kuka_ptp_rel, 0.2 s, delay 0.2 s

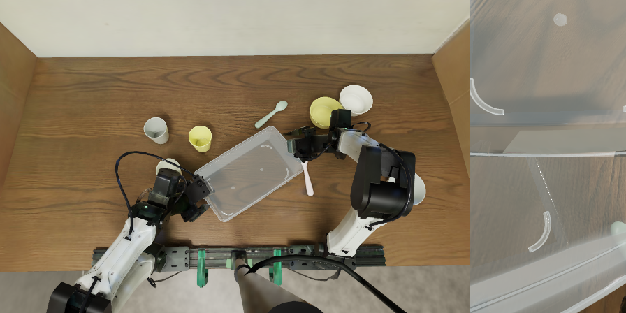R joints -8 112 58 -24 -52 -115, 365 -170 53, 24 76 -60, 86 12 49, 64. L joints -19 58 18 -19 27 33, 181 112 59, 28 -55 -78, -86 -51 6, 62. Camera 33 15 910, 32 0 -95, -1 -100 0

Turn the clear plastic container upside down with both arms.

R: PTP_REL {A1 -0.14, A2 -0.03, A3 0.13, A4 0.00, A5 0.33, A6 -0.06}
R: GRIP(63.4)
L: PTP_REL {A1 -0.10, A2 0.44, A3 0.44, A4 0.83, A5 0.42, A6 0.04}
L: GRIP(61.3)
